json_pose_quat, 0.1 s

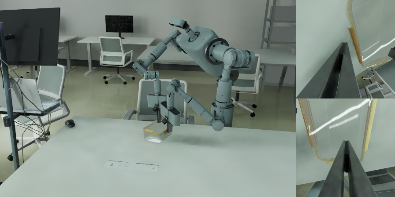R 338 72 89, 0 16 -99, 58 -80 -13, 0. L 325 213 83, -11 -23 -97, 24 -95 20, 0. Camera 999 1677 879, -32 -88 -34, -94 34 0
{"right": {"position": [0.338, 0.072, 0.089], "rotation": [0.076, -0.949, -0.305, -0.025], "gripper": 0.000}, "left": {"position": [0.325, 0.213, 0.083], "rotation": [0.109, 0.985, 0.115, -0.066], "gripper": 0.000}}

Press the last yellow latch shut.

{"right": {"position": [0.337, 0.070, 0.086], "rotation": [0.074, -0.949, -0.305, -0.023]}, "left": {"position": [0.349, 0.208, 0.111], "rotation": [0.105, 0.986, 0.114, -0.058]}}
